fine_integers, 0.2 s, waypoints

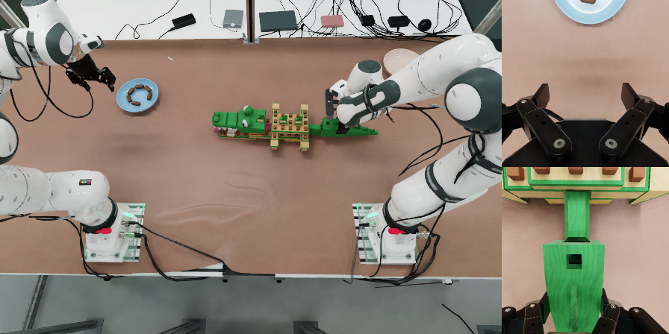R 391 -376 68, 1 2 -100, 100 -7 1, 59. L 431 553 266, 0 1 -100, -2 -100 -1, 88. Camera -268 -27 1087, 42 2 -91, 0 -100 -2
39102,-37592,6845,-22922,-21344,-418,5924,43126,55276,26647,-31360,268,-24,8805

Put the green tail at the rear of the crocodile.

39229,-37502,5305,-22851,-21402,-326,1882,43122,55270,26643,-31361,264,-24,8858
